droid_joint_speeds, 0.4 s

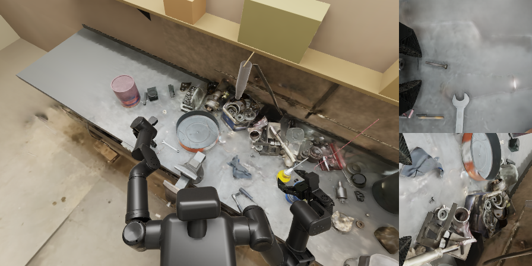R joints 22 -24 -71 -152 6 74 96, 267 -453 283, 77 26 -58, 36 -93 5, 95. L joints 94 171 41 -14 80 50 -55, 592 310 12, 4 -6 -100, -56 -83 3, 35. Camera -48 -15 1302, 49 -1 -87, -4 -100 -1

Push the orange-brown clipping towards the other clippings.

[0.00, 0.00, 0.00, 0.00, 0.00, 0.00, 0.00, 0.00, -0.22, -0.26, 0.29, -0.62, 0.03, 0.14, 0.40, 0.64]
